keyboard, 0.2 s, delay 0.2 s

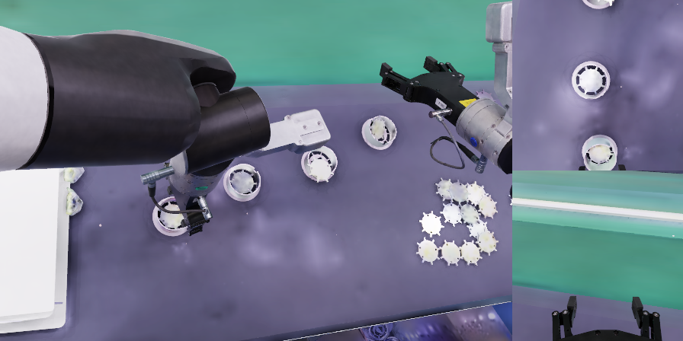R 372 583 380, -25 56 79, 96 1 29, 69. L 63 671 182, 0 100 0, 41 0 -91, 41. Camera 740, 23 92 33, 97 -24 0

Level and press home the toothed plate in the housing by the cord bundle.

-
